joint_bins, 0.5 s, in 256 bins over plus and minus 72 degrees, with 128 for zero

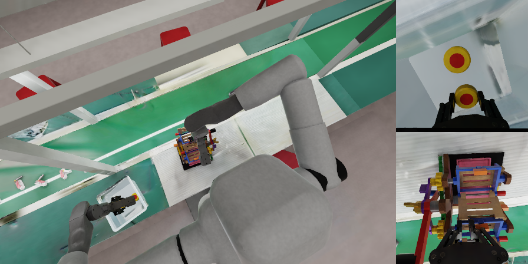R joints 105 10 -120 -102 8 3 60, 322 -1 166, 4 -1 -100, 13 99 0, 13. L joints -34 94 81 -93 -1 -10 -43, 224 497 18, 0 -12 -99, -99 14 -1, 43. Camera 129 95 1014, 26 -13 -96, -45 -89 0

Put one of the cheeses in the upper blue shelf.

140 135 126 136 130 97 138 46 122 144 120 113 124 116 116 0
